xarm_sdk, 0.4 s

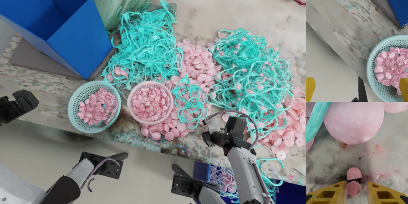R 258 -255 17, 24 13 -96, 52 -85 2, 21. L 160 450 310, 33 32 -89, 72 -69 1, 94. Camera 151 3 752, 27 6 -96, 22 -98 0
right.set_servo_cartesian([258.5, -254.8, 17.4, 179.0, -15.6, 31.7])
right.set_gripper_position(191)
left.set_servo_cartesian([159.7, 450.5, 309.7, 179.1, -27.5, 46.5])
left.set_gripper_position(850)

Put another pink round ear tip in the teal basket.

right.set_servo_cartesian([256.9, -254.1, 12.0, 179.6, -14.6, 31.5])
right.set_gripper_position(185)
left.set_servo_cartesian([159.9, 450.4, 309.7, 179.1, -27.5, 46.5])
